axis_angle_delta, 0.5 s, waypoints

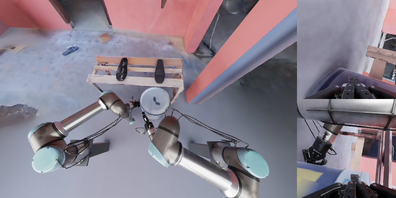R 316 59 301, 89 40 -22, 13 22 97, 1. L 524 73 53, 41 -81 -42, 42 -24 87, 0. Camera 104 4 1178, 38 1 -92, 1 -100 -1

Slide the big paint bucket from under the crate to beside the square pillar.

right position: -0.6 -1.5 0.6; rotation: 0.15 -0.22 0.96 2.5; gripper: 0.0
left position: -1.9 -0.7 -0.3; rotation: 0.02 0.23 0.97 2.1; gripper: 0.0
